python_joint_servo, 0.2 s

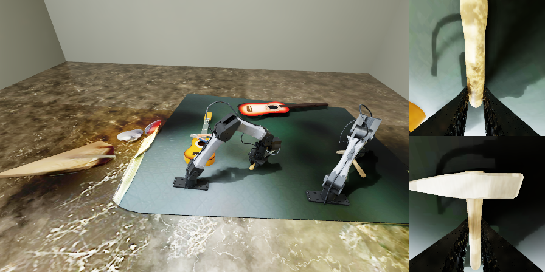R joints -37 126 98 -62 0 -37, 334 -613 18, -1 0 -100, -1 -100 1, 21. L joints -67 125 95 -65 -10 -28, 179 8 20, 12 14 -98, -64 -75 -19, 24. Camera -812 170 914, 81 11 -57, 14 -99 0
right.servo_j([-0.644, 2.205, 1.709, -1.076, 0.006, -0.642])
right.gripper.move(0.021)
left.servo_j([-1.176, 2.179, 1.663, -1.133, -0.167, -0.485])
left.gripper.move(0.024)

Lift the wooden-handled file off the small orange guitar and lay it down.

right.servo_j([-0.644, 2.205, 1.709, -1.075, 0.006, -0.642])
right.gripper.move(0.000)
left.servo_j([-1.184, 2.207, 1.677, -1.166, -0.205, -0.498])
left.gripper.move(0.000)
